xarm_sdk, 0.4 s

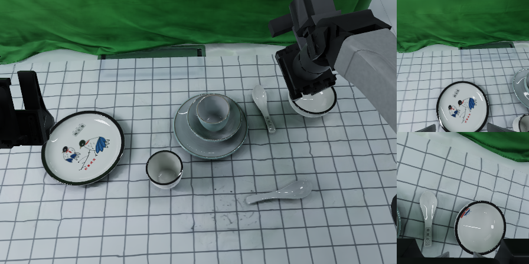R 468 -218 109, 41 -9 -91, 26 -94 21, 36. L 336 287 242, 75 -3 -66, -3 -100 1, 74. Camera 93 19 676, 45 -1 -89, -2 -100 0
right.set_servo_cartesian([468.0, -218.5, 108.5, 167.2, -21.1, 19.8])
right.set_gripper_position(410)
left.set_servo_cartesian([336.1, 287.2, 241.7, 179.1, -48.5, -0.9])
left.set_gripper_position(850)

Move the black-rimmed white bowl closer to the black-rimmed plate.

right.set_servo_cartesian([470.6, -216.1, 99.2, 167.9, -21.4, 20.4])
right.set_gripper_position(407)
